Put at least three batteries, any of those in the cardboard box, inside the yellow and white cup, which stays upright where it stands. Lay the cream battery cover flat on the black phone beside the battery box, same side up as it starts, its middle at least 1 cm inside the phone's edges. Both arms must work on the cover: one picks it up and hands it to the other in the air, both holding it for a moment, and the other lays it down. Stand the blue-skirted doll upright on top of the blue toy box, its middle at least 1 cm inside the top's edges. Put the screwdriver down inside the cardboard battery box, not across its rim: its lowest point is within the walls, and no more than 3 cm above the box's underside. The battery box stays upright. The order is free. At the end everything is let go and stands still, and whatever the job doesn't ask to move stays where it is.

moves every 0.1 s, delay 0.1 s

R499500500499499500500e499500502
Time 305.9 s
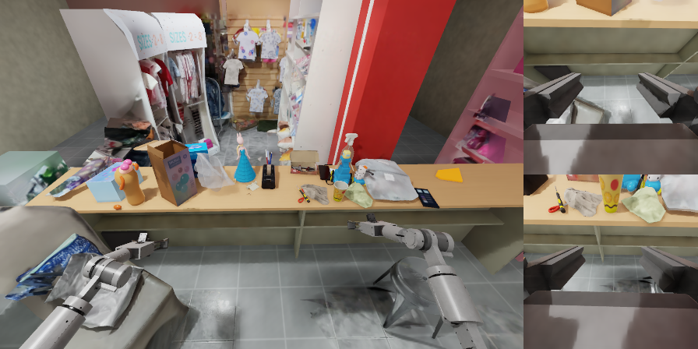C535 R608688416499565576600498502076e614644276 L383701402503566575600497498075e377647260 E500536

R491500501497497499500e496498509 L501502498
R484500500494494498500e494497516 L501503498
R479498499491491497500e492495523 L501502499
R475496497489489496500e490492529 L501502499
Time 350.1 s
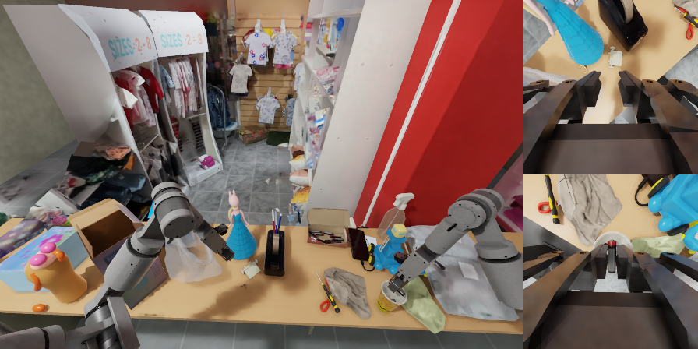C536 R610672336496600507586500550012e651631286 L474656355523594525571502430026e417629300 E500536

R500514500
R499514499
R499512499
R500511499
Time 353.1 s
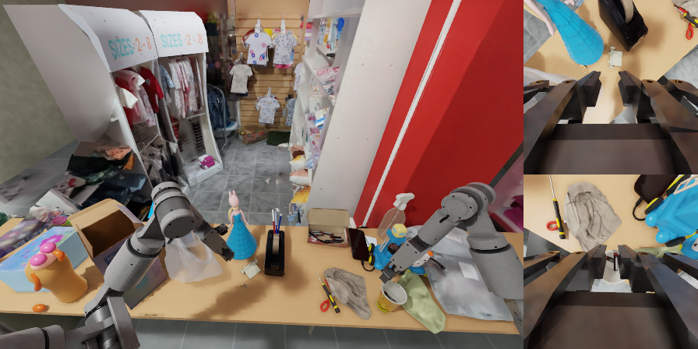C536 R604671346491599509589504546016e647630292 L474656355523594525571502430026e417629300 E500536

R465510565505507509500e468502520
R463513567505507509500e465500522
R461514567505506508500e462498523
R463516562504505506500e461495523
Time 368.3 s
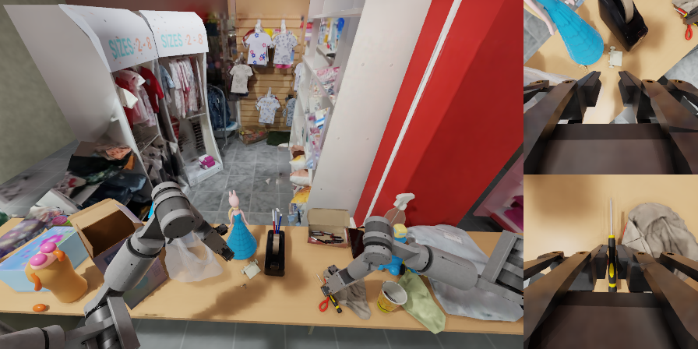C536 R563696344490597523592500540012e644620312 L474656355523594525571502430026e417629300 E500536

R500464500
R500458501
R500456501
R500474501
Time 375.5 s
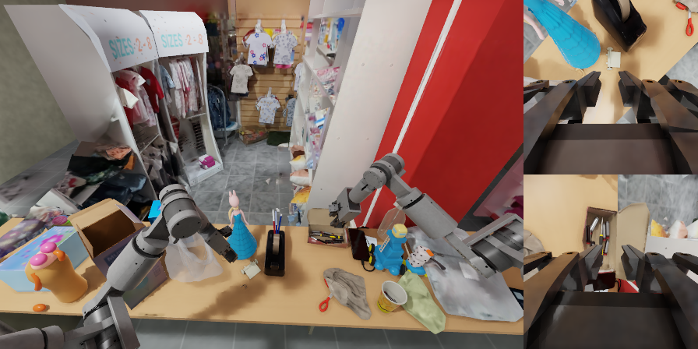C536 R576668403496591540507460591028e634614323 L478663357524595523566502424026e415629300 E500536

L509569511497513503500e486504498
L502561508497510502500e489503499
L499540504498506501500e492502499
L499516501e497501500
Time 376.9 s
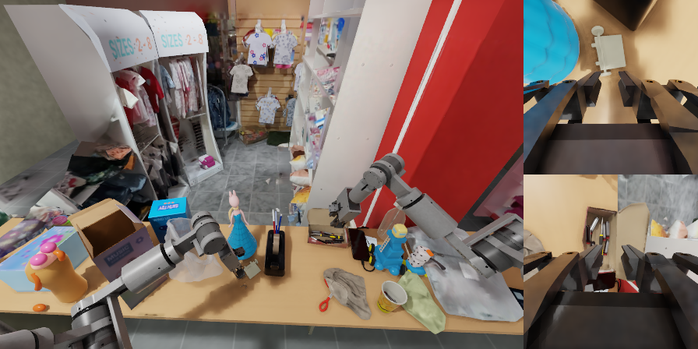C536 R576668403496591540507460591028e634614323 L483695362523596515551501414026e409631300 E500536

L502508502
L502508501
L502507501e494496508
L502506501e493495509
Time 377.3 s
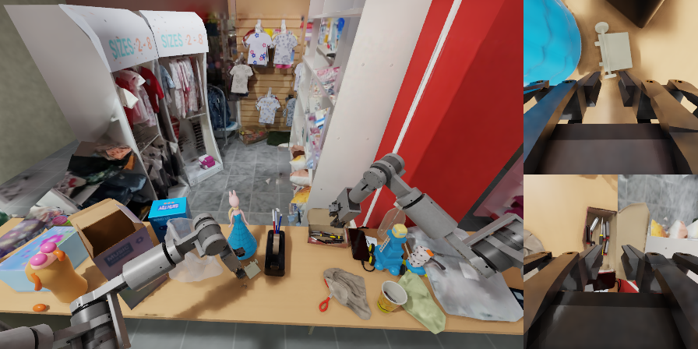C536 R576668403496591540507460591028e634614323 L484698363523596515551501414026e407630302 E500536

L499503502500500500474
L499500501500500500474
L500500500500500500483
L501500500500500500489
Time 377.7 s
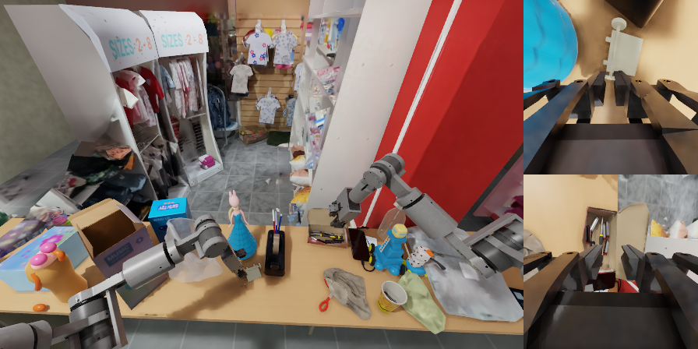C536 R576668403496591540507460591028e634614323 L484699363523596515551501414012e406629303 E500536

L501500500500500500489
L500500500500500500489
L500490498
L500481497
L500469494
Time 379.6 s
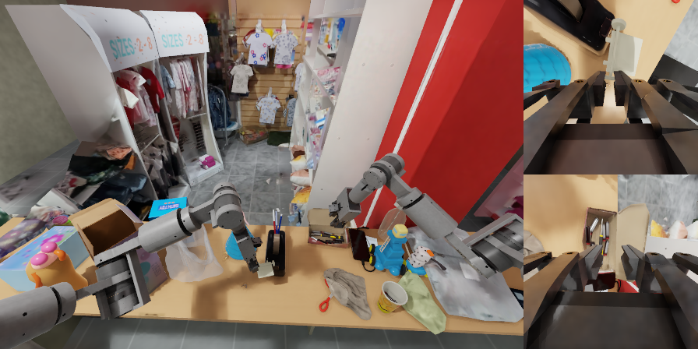C536 R576668403496591540507460591028e634614323 L498672353516599502537496407012e419610320 E500536

L527469493495508507490e541444519
L520471497496505506490e533453512
L512480500498502503490e520469506
L505491500e506489502
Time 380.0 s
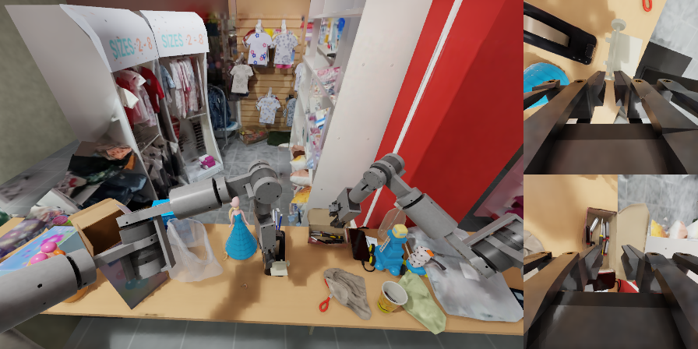C536 R576668403496591540507460591028e635614323 L508661350506600493528492404012e434590328 E500536

L501498500
hold
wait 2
R496500498499499501500e497501500
R484500489497497503500e491506497
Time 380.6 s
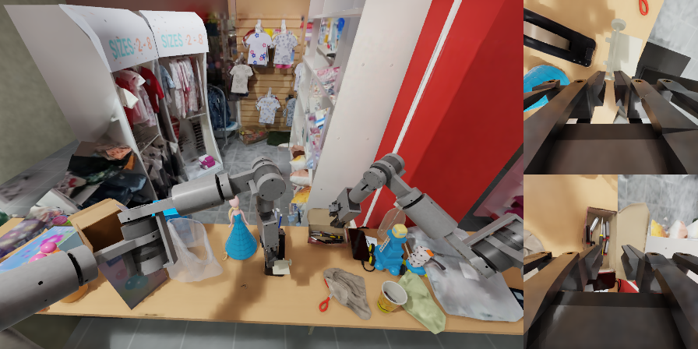C536 R576667403496592540507460591028e634614323 L509659350506600493527492404012e435587329 E500536

R470500478495495507500e484513492
R458499468492493511500e477518487
R452497461490492514500e472521483
R449495454489491517500e469524478
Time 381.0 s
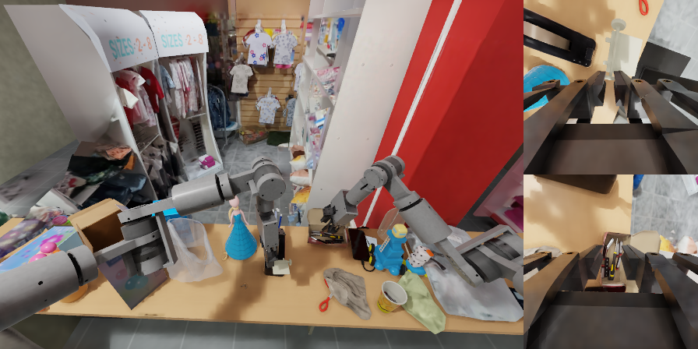C536 R563667393482593530503470595028e627619319 L509659350506600493527492404012e435587329 E500536

R451492451489491519500e467524473
R456489450489491520500e465524470
R462487452489492521500e465521468
R470488454490494521500e468519467
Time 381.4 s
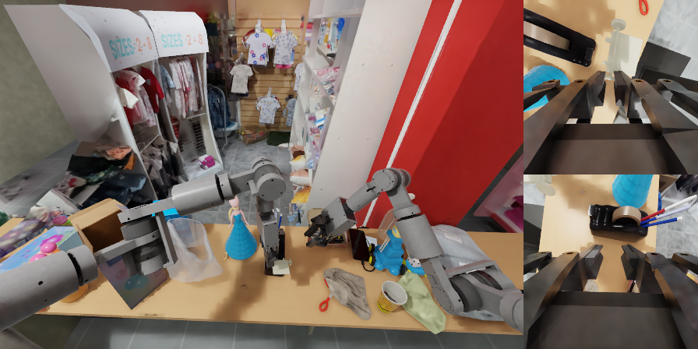C536 R544663372453588511496485599028e613629308 L509659350506600493527492404012e435587329 E500536

R478489460492496519500e472515468
R484490465492497517500e475511471
R490492472494498515500e479508476
R494495479496499512500e485506480
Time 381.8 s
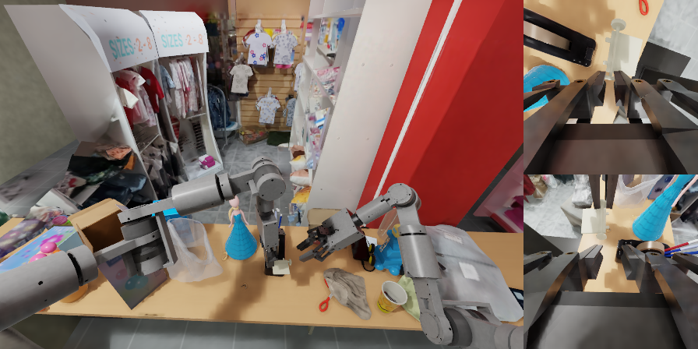C536 R535658356431572497492496600028e602635296 L509659350506600493527492404012e435587329 E500536

R497498487497500507500e491503488
R499499495e497501496
hold
hold
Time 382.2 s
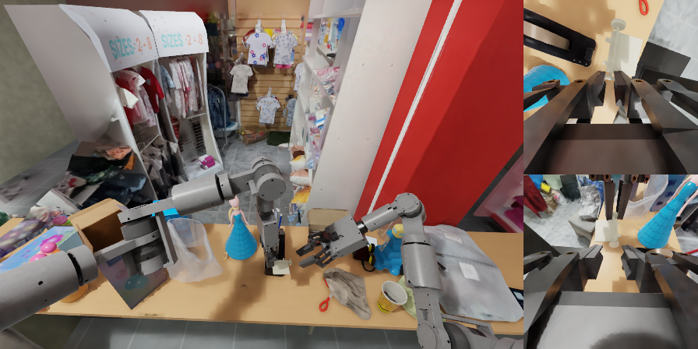C536 R534657351425566495492499600028e598636291 L509659350506600493527492404012e435587329 E500536

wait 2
R496501501500499499500
R492502502
R493502501
R494502501500499500500
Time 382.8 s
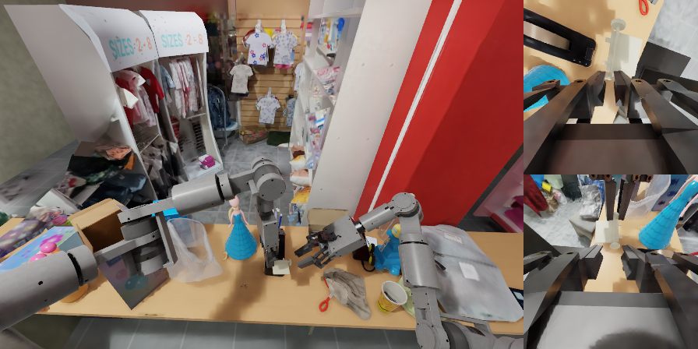C536 R533658351425566494491499600028e597636291 L509659350506600493527492404012e435587329 E500536

R494502501
R494501501500499499500
R496501501
R497501500
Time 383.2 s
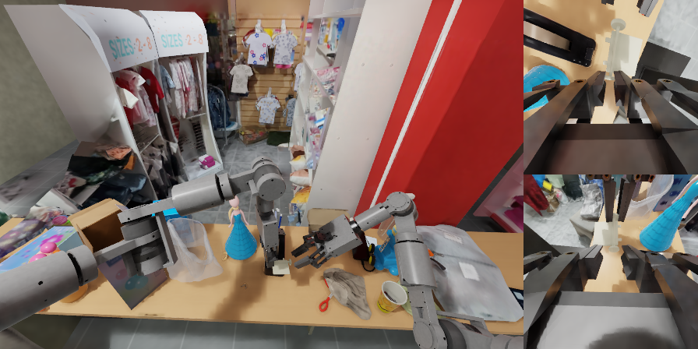C536 R530659351426567493489499599028e596636292 L509659350506600493527492404012e435587329 E500536

R496502500
R496503500e504500501
R497503500e505500502
hold
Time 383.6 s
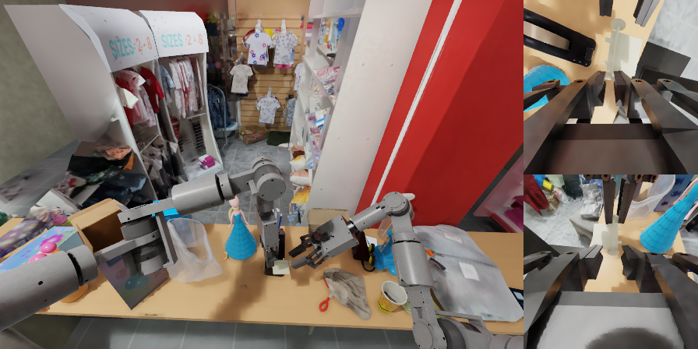C536 R528659351426567493489499599028e596636292 L509659350506600493527492404012e435587329 E500536

R498501500
R497502500
R497502500
R498502500
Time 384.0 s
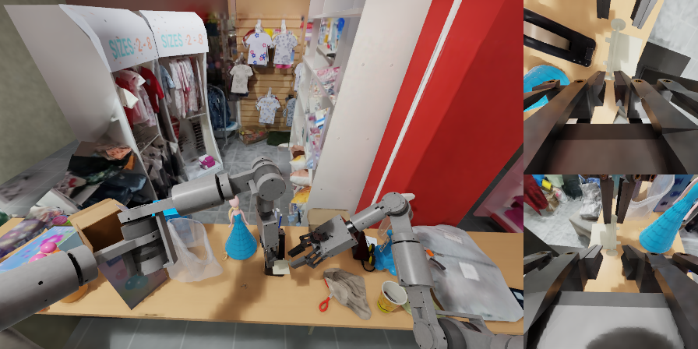C536 R527660352426567493489499599028e596636292 L509659350506600493527492404012e435587329 E500536

R498502500
R497503500
R497503499
R497502499e504500501
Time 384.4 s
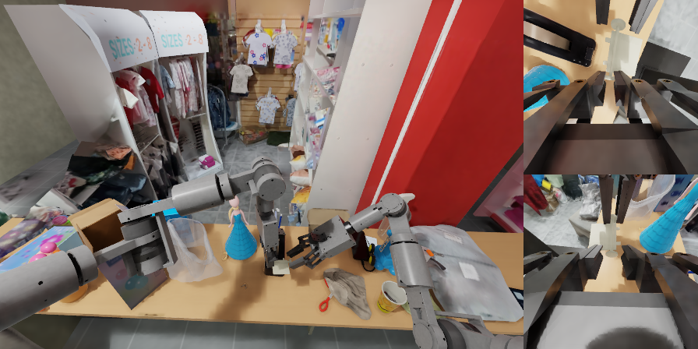C536 R526661352426567493489499599028e596636291 L509659350506600493527492404012e435587329 E500536

R497502500e505500502
R498503500
R499501500499500500472
R500500500499500500472
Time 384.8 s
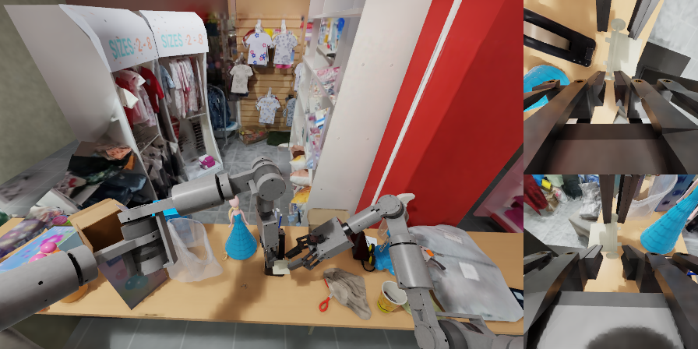C536 R525662351426567493489499599023e597636291 L509659350506600493527492404012e435587329 E500536

R500500500500500500484
R500500500500499500485
R500500500500500500485
R500500500500500500486
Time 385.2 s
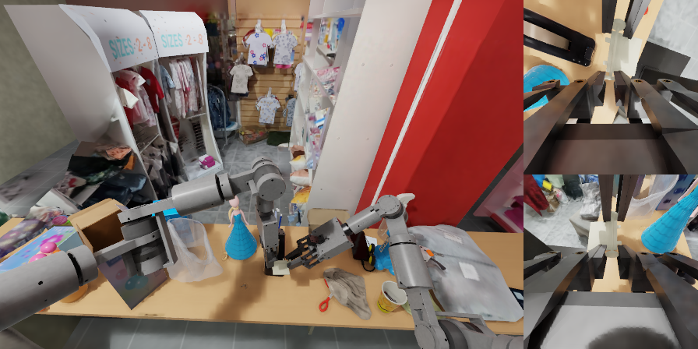C536 R525662351426567492489500599015e597636291 L509659350506600493527491404012e435587329 E500536

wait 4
L500500500500500500524
L500500500500500500524
L500500500500500500521
R500500500500500500490 L500500500500500500506
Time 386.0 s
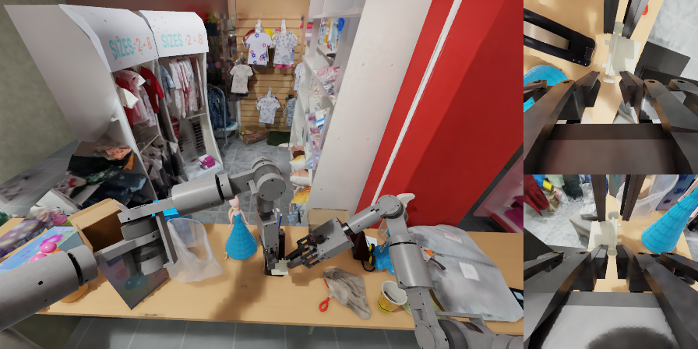C536 R525662351426567492489500599012e597636291 L509659350506600493527491404031e435587329 E500536

R500500500500500500490
R500500500500500500490
hold
L497486501500500500540
L495473502500500500540
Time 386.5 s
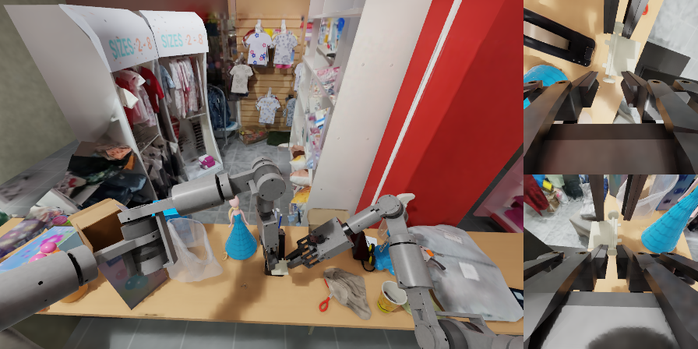C536 R525662351426567492489500599012e597636291 L509658350506600493527491404038e435587329 E500536

L483466502501500500531
L471464501500500500512e473485519
L465463502e469483520
L464463503
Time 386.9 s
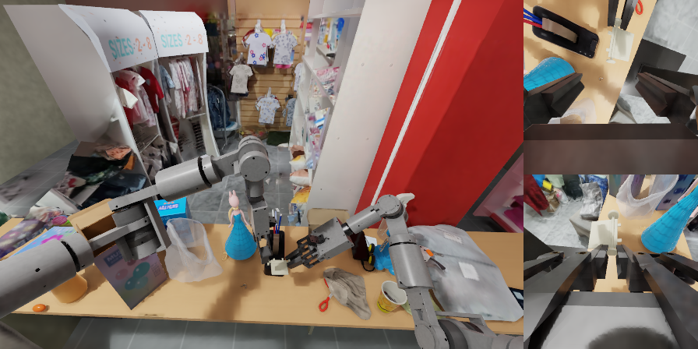C536 R525662351426567492489500599012e597636291 L501644350506600493528491404073e428582335 E500536

L466464501
L466464501
L466463501
L466464501
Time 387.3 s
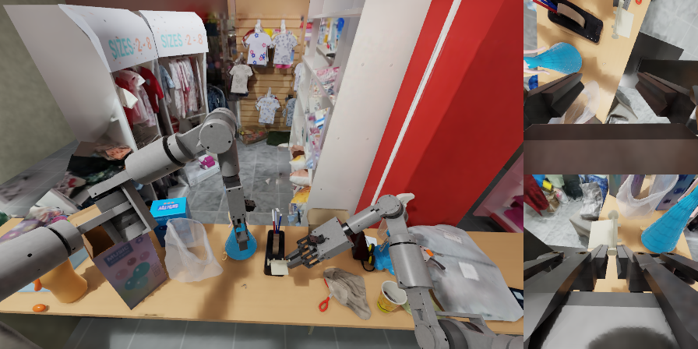C536 R525662351426567492489500599012e597636291 L486629350506600493528491404073e417577340 E500536

L465463501
L465463501
L481479501
L496495500
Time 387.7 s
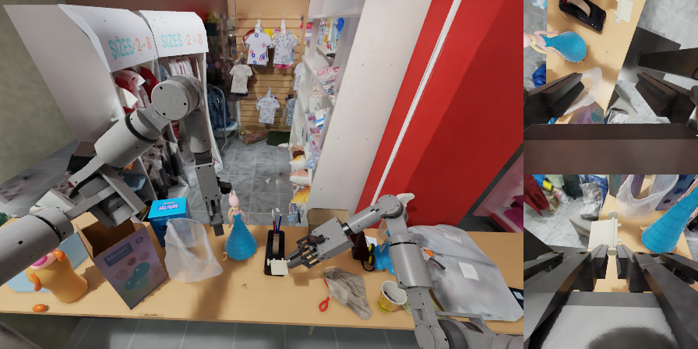C536 R525662351426567492489500599012e597636291 L472614350506600493528491404073e408571343 E500536

hold
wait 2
R505500503500505499490
R511499506500510499490
R513499506500511500490
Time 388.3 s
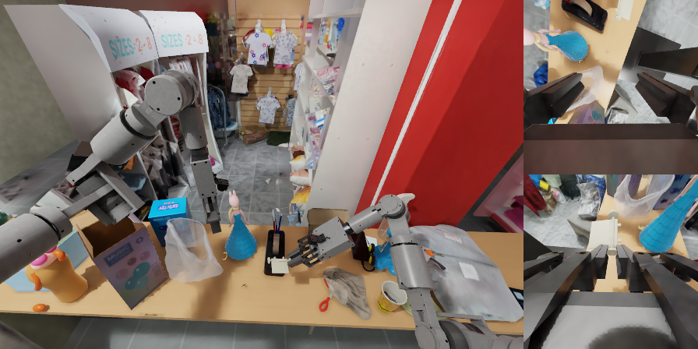C536 R527662352426567495493499600012e597636290 L471613350506600493528492404073e407570344 E500536

R510500504500508500490
R510499504499508499490
R512498506499510499490
R512499507500511499490
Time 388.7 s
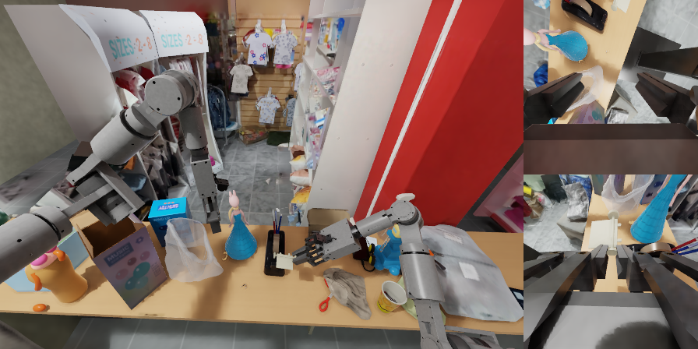C536 R531661354427568505507500600012e598638285 L471613350506600493528492404073e407570344 E500536

R509500505500508499490
R510499504500508500490e509504491
R512498506499511500490e510505488
R513499506499511499490
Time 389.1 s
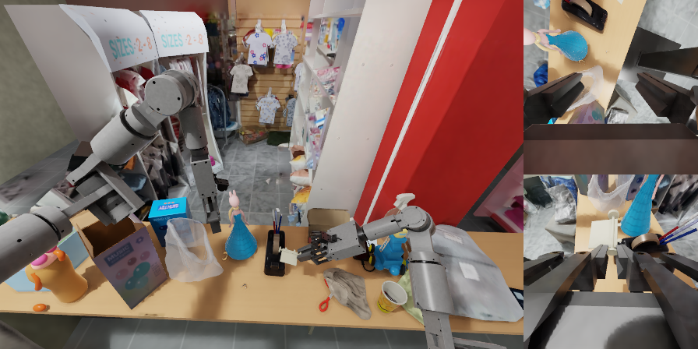C536 R536660357429568516522501598012e599640280 L471613350506600493528492404073e407570344 E500536

R510499505500508499490
R510499505500508499490
R512499506500510499490
R513499506500511499490
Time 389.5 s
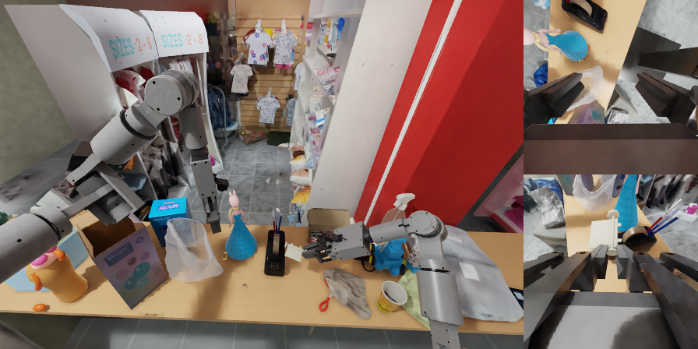C536 R541660360433569525535500594012e600641276 L471613350506600493528492404073e407570344 E500536

R510499504499508500490e508503492
R510499504499508500490e510503493
R513500506500510499490
R513500506500511499490
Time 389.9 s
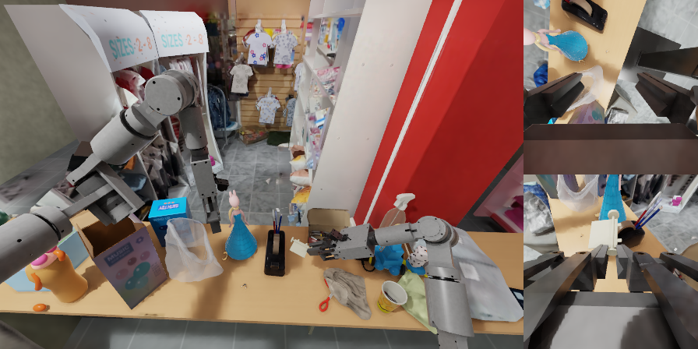C536 R546659362437570534548501588012e602642272 L471613350506600493528492404073e407570344 E500536

R509499505500508499490
R509500505500508499490e508502494
R512500506499511499490e510502492
R515501506500511499490
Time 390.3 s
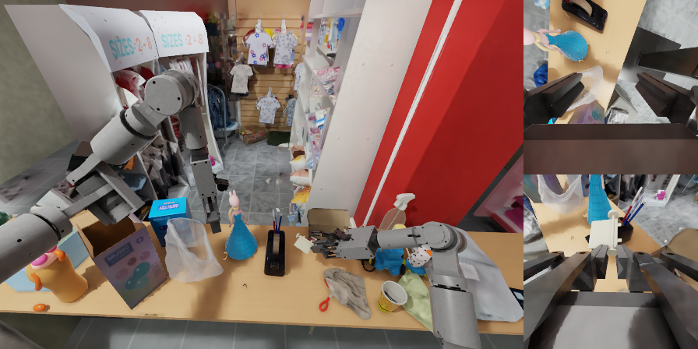C536 R550659364443571542561501579012e602643268 L471613350506600493528492404073e407570344 E500536

R510501504500508499490
R510501504499508499490
R512501506500510499490e507501494
R513502506500511499490e509502492
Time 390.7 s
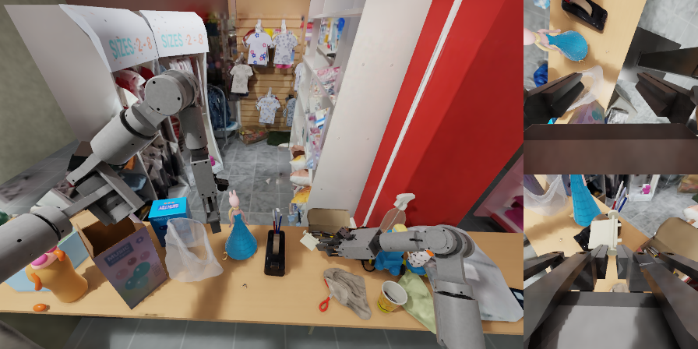C536 R555659367451572549571500570012e602643265 L471613350506600493528492404073e407570344 E500536

R510502504500508499490
R510502505500508500490
R512502506499510500490
R512502505499511499490e505501497
